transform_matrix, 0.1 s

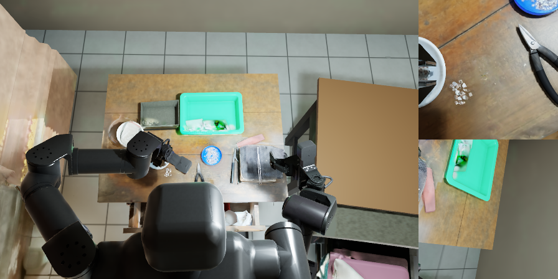R 354 -320 203, 77 24 -59, 27 -96 -3, 107. L 348 120 58, 1 0 -100, -85 52 -1, 16. Camera 57 -42 1259, 30 -1 -95, -1 -100 1
right matrix: 0.573 0.272 0.773 0.354 0.135 -0.962 0.239 -0.320 0.809 -0.033 -0.587 0.203; gripper: 0.107
left matrix: -0.522 -0.853 0.005 0.348 -0.853 0.522 -0.005 0.120 0.001 -0.007 -1.000 0.058; gripper: 0.016

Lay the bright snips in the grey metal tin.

left matrix: -0.742 -0.670 0.000 0.329 -0.670 0.742 0.001 0.093 -0.001 0.001 -1.000 0.059; gripper: 0.055
